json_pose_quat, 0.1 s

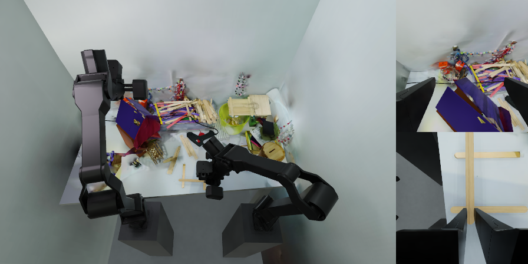R 146 -20 41, 0 39 -92, 100 -1 0, 7. L 351 270 339, 75 -2 -66, -1 -100 2, 86. Camera -178 23 863, 56 -1 -83, 1 -100 2
{"right": {"position": [0.146, -0.020, 0.041], "rotation": [0.140, -0.695, -0.691, -0.139], "gripper": 0.007}, "left": {"position": [0.351, 0.270, 0.339], "rotation": [0.013, 0.911, 0.000, 0.412], "gripper": 0.086}}

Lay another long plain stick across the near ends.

{"right": {"position": [0.144, -0.021, 0.041], "rotation": [0.141, -0.697, -0.690, -0.134], "gripper": 0.002}, "left": {"rotation": [0.012, 0.911, 0.001, 0.413]}}
